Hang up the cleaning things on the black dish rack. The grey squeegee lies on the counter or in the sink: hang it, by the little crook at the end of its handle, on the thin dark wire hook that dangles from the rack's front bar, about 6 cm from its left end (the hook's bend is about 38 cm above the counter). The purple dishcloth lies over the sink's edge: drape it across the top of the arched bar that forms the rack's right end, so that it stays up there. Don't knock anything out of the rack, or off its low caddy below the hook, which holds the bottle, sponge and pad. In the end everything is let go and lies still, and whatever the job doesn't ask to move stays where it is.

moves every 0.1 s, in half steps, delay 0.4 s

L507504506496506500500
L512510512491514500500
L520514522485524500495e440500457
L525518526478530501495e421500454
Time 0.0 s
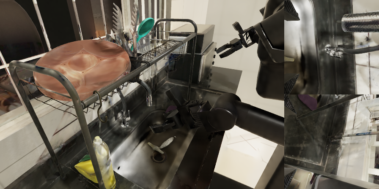C531 R621596529419557514519503598103e696575441 L509632403439561551564499577104e615580321

L526518530476534500493
L526516535478534501495
L524514535478532501494
L525518533478532501500
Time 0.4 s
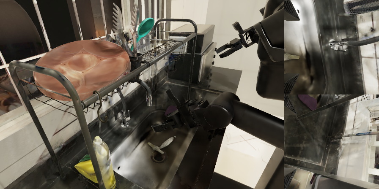C531 R621596529419557514519503598103e696575441 L513636406447567552574506567101e608580317

L521516534478534501495
L520520531478534501500
L515520530479534502495
L514522527479536502500
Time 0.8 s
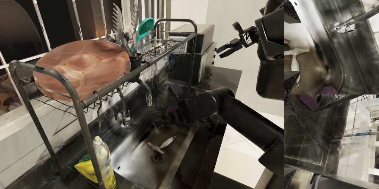C531 R621596529419557514519503598103e696575441 L520641412460576552587513547095e592580314

L511522526480536500494
L506522524481536502500
L504522524484536503494
L503524523483536501500
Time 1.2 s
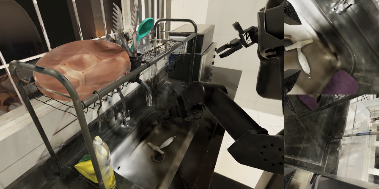C531 R621596529419557514519503598103e696575441 L525645417472583548595517526091e578580315

L501526522484536503495
L496526521485536505500
L497528519486536502495
L495528519485536500500
